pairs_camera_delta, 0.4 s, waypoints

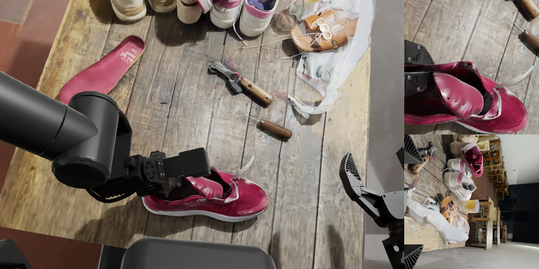R 336 19 691, -13 -85 50, 99 -8 13, 108. L -57 88 787, 29 10 95, 20 97 -16, 12. Camera 859, 8 -26 -96

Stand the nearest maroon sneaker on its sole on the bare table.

L: position x=-29 y=-119 z=+14 rotation rx=+1.7 ry=+4.5 rz=+11.6 grip=-12
